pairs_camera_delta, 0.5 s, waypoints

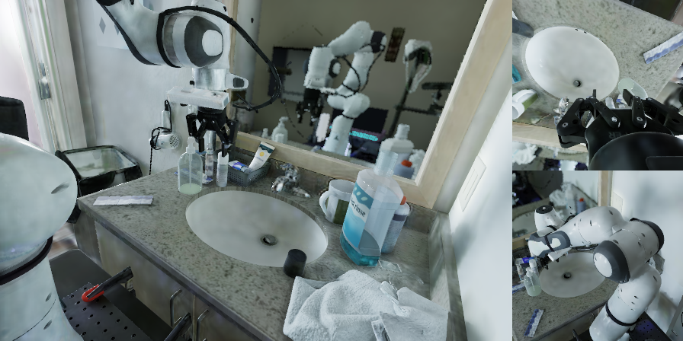R -119 -52 686, -6 89 45, -95 -19 25, 64. Camera 403, 11 -92 -39

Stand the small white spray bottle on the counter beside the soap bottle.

position x=+39 y=-13 z=+62 rotation rx=-3.6 ry=-5.6 rz=+0.2 grip=+1
